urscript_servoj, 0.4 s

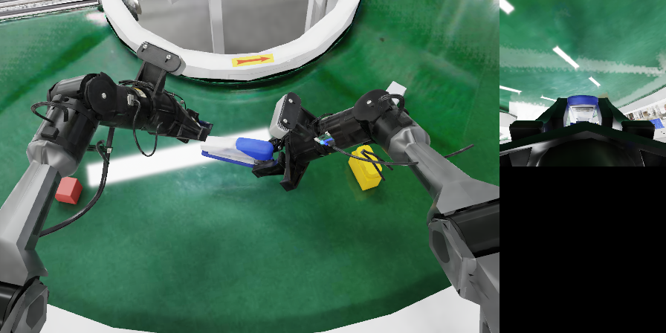R joints 9 131 -96 60 60 -88, 454 -55 70, 9 76 -64, -94 29 20, 35. L joints -17 123 -111 -27 56 30, 489 65 157, 35 -49 -80, 64 75 -18, 52. Camera 35 6 829, 47 -4 -88, -9 -100 0
servoj([0.1491, 2.2893, -1.6826, 1.0389, 1.0498, -1.5432]) # right
rq_move(151) # right
servoj([-0.3017, 2.1466, -1.9361, -0.4789, 0.9809, 0.5158]) # left
rq_move(99) # left

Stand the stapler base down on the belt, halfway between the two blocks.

servoj([0.1693, 2.3604, -1.7760, 0.9303, 1.1415, -1.7842]) # right
rq_move(255) # right
servoj([-0.2946, 2.1801, -1.8739, -0.6329, 1.0768, 0.9466]) # left
